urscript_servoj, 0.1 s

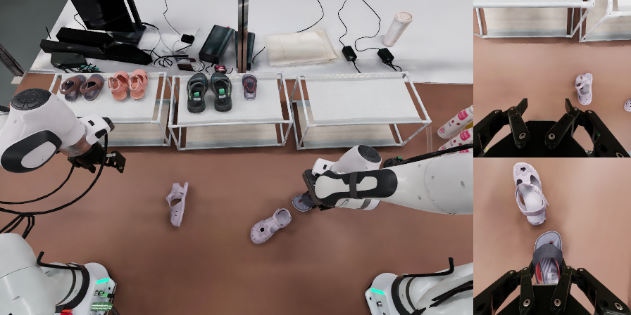R joints 27 6 8 -154 39 160 -109, 328 -279 38, -8 24 -97, 95 33 0, 59. L joints -49 -40 32 -155 22 117 -35, 335 438 253, 0 0 -100, 4 -100 0, 83. Camera 6 6 1012, 46 2 -89, 3 -100 0
servoj([0.4744, 0.1078, 0.1454, -2.6913, 0.6766, 2.7972, -1.9055]) # right
rq_move(79) # right
servoj([-0.8624, -0.7065, 0.5566, -2.7040, 0.3755, 2.0358, -0.6153]) # left
rq_move(7) # left

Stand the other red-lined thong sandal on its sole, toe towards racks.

servoj([0.4862, 0.1166, 0.1340, -2.6851, 0.7714, 2.8907, -1.5870]) # right
rq_move(198) # right
rq_move(5) # left
